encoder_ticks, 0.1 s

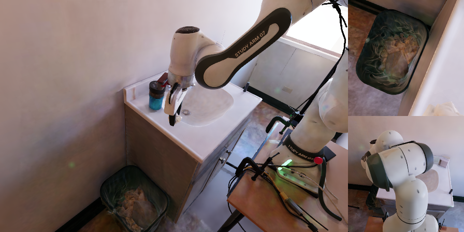R joints 10 9 22 -132 -5 139 59, 434 279 76, -6 1 -100, 38 -92 -4, 47. Camera 126 742 575, 42 -62 -66, -74 -65 14
2161,2153,2299,549,1993,3632,2718,47

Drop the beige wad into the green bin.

2253,2255,2302,674,1919,3604,2897,40
